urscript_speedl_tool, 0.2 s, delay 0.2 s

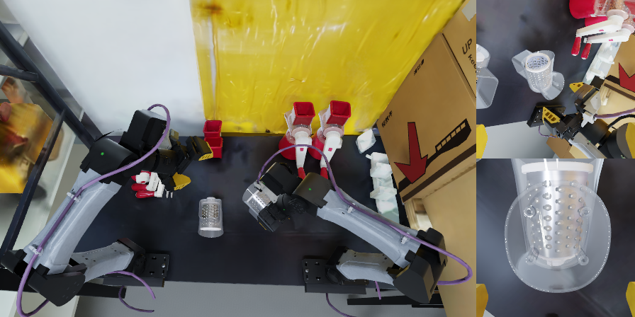R 129 812 256, -15 97 17, 71 -1 71, 92. L -95 662 318, 66 72 21, 61 -68 40, 92. Camera 969, 1 89 46, 100 -2 0

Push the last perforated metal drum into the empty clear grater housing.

speedl(in_tool([0.020, 0.002, -0.016, 0.01, 0.04, 0.00]), a=5) # right
rq_move(0) # right
speedl(in_tool([0.000, 0.000, 0.000, 0.00, 0.00, 0.00]), a=5) # left
rq_move(0) # left
